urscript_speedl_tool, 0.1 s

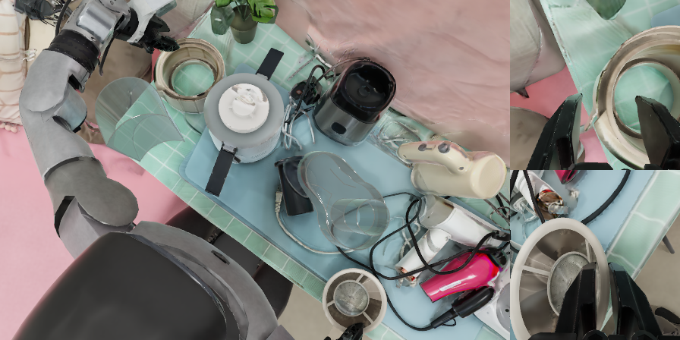R 195 724 -168, 68 59 44, 4 57 -82, 9. L -169 664 394, 46 86 23, 50 -4 -86, 39. Camera 765, 0 98 19, 100 0 0

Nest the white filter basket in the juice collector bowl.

speedl(in_tool([0.012, -0.031, -0.018, 0.07, 0.03, 0.02]), a=5) # right
rq_move(255) # right
speedl(in_tool([0.000, 0.000, 0.000, 0.00, 0.00, 0.00]), a=5) # left
rq_move(126) # left
